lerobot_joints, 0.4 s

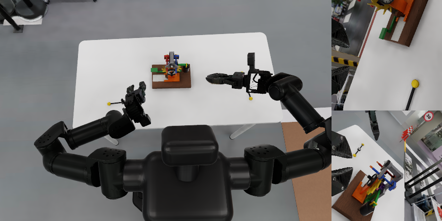R joints -38 -72 45 -105 -91 34 33, 456 -152 242, 28 89 -35, 67 -44 -59, 17. L joints -36 67 -65 -138 -84 10 -72, 458 206 181, 78 5 -63, -27 93 -26, 34. Camera -24 57 1250, 30 0 -95, -2 -100 -1
{"right_j1.pos": -38.2, "right_j2.pos": -72.1, "right_j3.pos": 44.9, "right_j4.pos": -104.7, "right_j5.pos": -90.8, "right_j6.pos": 33.9, "right_j7.pos": 33.1, "right_grip.pos": 18, "left_j1.pos": -36.3, "left_j2.pos": 67.4, "left_j3.pos": -65.3, "left_j4.pos": -137.7, "left_j5.pos": -84.5, "left_j6.pos": 10.5, "left_j7.pos": -72.1, "left_grip.pos": 36}

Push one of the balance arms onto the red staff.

{"right_j1.pos": -38.2, "right_j2.pos": -72.1, "right_j3.pos": 44.9, "right_j4.pos": -104.7, "right_j5.pos": -90.8, "right_j6.pos": 33.9, "right_j7.pos": 33.1, "right_grip.pos": 18, "left_j1.pos": -30.7, "left_j2.pos": 67.0, "left_j3.pos": -59.6, "left_j4.pos": -136.9, "left_j5.pos": -75.5, "left_j6.pos": 21.6, "left_j7.pos": -74.6, "left_grip.pos": 36}
